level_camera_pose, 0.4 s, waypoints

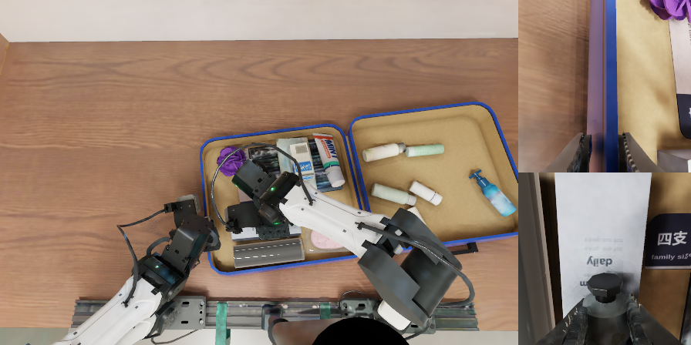R -1 857 182, -14 99 -2, -12 0 99, 21. L -142 870 189, 16 75 64, 94 -31 12, 15. Camera 914, -2 94 34, 100 2 0
R500714296486599498488500599021 L464718297516575564594469512015

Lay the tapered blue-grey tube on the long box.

R499714295485599498488501599036 L464718297516575564594469513008
